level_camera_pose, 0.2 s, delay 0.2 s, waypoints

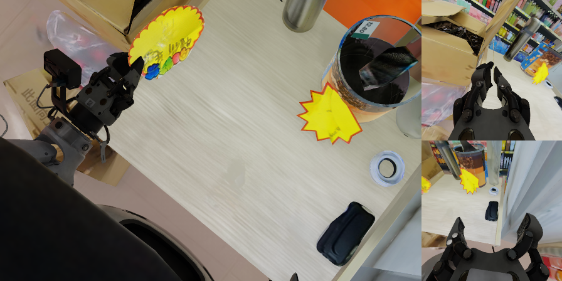R 185 880 -95, 49 26 83, 86 -2 -51, 121. L -124 928 277, 63 1 78, 70 -44 -57, 0. Camera 1023, 0 99 15, 100 0 0
R546720226549526583586498449121 L469732319563501578570456443000

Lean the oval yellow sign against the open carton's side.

L468734321563501578570456444000
